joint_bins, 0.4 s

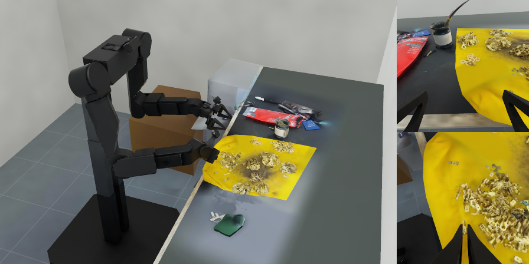R joints -25 9 29 -77 -24 41 52, 454 15 13, 28 65 -70, 92 -39 1, 6. L joints -4 -6 1 106 5 0 -31, 445 228 67, 94 -1 -34, -2 -100 -2, 99. Camera 899 -1475 1213, -27 78 -56, 94 33 0

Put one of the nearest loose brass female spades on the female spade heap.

127 128 127 126 124 128 133 2 128 128 128 128 128 128 128 255
